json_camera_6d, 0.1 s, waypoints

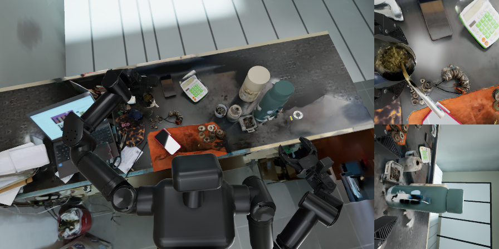R 467 69 1004, -35 -76 55, 93 -34 12, 103. L -210 -137 1193, 26 34 90, -9 94 -33, 69. Camera 1186, -1 -32 -95
{"right": {"position": [0.467, 0.069, 1.004], "rotation": [-0.098, -0.558, -0.824, 0.932, -0.341, 0.120], "gripper": 0.103}, "left": {"position": [-0.210, -0.137, 1.193], "rotation": [0.961, 0.000, -0.277, -0.095, 0.940, -0.329], "gripper": 0.069}}

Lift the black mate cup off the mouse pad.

{"right": {"position": [0.467, 0.069, 1.004], "rotation": [-0.098, -0.558, -0.824, 0.932, -0.341, 0.120], "gripper": 0.103}, "left": {"position": [-0.210, -0.138, 1.192], "rotation": [0.960, 0.003, -0.280, -0.096, 0.943, -0.320], "gripper": 0.028}}
